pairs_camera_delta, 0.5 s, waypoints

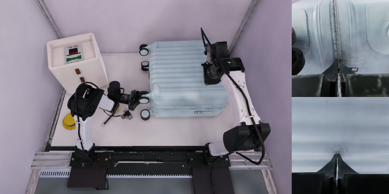R 300 -73 858, 7 -1 100, 99 -10 -7, 0. L 8 2 987, 97 19 -12, 1 50 87, 0. Camera 971, -4 -52 -85

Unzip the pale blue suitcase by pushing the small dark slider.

R: position x=-9 y=+24 z=+16 rotation rx=-6.5 ry=-2.7 rz=+0.3 | L: position x=+1 y=-23 z=+13 rotation rx=-0.9 ry=-0.9 rz=-2.1
